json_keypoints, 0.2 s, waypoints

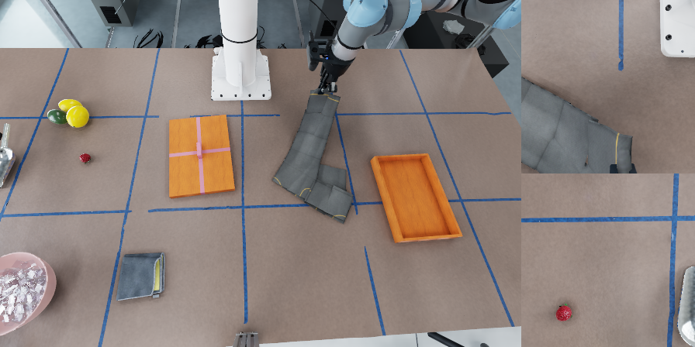R 438 -711 219, -5 12 -99, -2 -99 -12, 88. L 237 279 186, -14 -7 -99, -99 1 14, 12. Camera 848 4 825, -42 6 -91, 5 100 4
{"right": {"points": [443.7, -725.8, 337.5, 438.9, -657.9, 224.9, 436.7, -764.7, 212.1]}, "left": {"points": [254.0, 287.4, 304.3, 221.4, 278.9, 188.0, 252.8, 278.7, 183.5]}}

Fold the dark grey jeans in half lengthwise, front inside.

{"right": {"points": [443.7, -725.7, 337.5, 438.9, -657.9, 225.0, 436.8, -764.7, 212.1]}, "left": {"points": [328.1, 290.8, 395.4, 295.0, 276.5, 280.5, 314.6, 276.4, 276.6]}}
